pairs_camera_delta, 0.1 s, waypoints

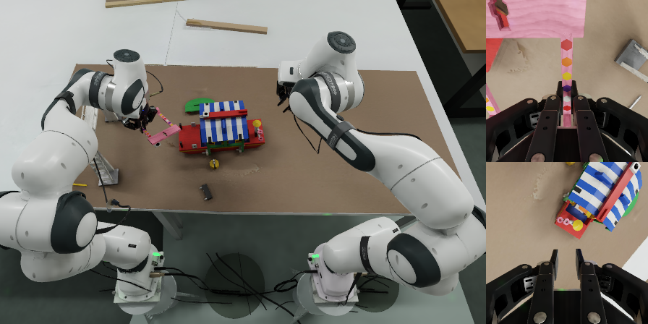R 136 -186 973, -25 23 94, -62 -79 3, 26. L -379 -125 1100, -16 50 85, -76 49 -43, 11. Camera 1126, 2 -46 -89

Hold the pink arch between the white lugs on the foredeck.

R: position x=-35 y=+8 z=-27 rotation rx=+6.9 ry=-10.7 rz=-9.1 grip=+4 | L: position x=+51 y=-14 z=-48 rotation rx=-3.6 ry=+3.4 rz=-13.5 grip=-11
